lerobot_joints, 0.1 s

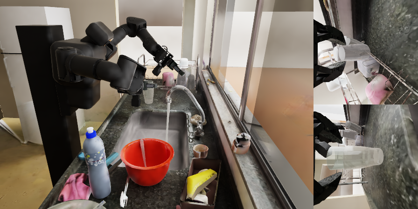R joints 86 -151 -60 -127 104 11 26, 309 209 247, 24 94 -25, -97 25 1, 86. L joints 38 127 31 -123 -39 5 -80, 527 376 289, 57 57 -59, -50 81 30, 49. Camera 488 -1135 662, -9 92 -38, 100 9 0
{"right_j1.pos": 86.4, "right_j2.pos": -151.2, "right_j3.pos": -60.5, "right_j4.pos": -127.1, "right_j5.pos": 103.7, "right_j6.pos": 10.6, "right_j7.pos": 25.6, "right_grip.pos": 91, "left_j1.pos": 38.3, "left_j2.pos": 127.1, "left_j3.pos": 31.2, "left_j4.pos": -122.8, "left_j5.pos": -39.5, "left_j6.pos": 5.1, "left_j7.pos": -79.7, "left_grip.pos": 52}

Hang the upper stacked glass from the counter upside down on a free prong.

{"right_j1.pos": 86.4, "right_j2.pos": -151.3, "right_j3.pos": -60.5, "right_j4.pos": -127.1, "right_j5.pos": 103.6, "right_j6.pos": 10.5, "right_j7.pos": 25.7, "right_grip.pos": 46, "left_j1.pos": 40.5, "left_j2.pos": 126.5, "left_j3.pos": 29.8, "left_j4.pos": -122.9, "left_j5.pos": -41.6, "left_j6.pos": 6.9, "left_j7.pos": -78.9, "left_grip.pos": 35}
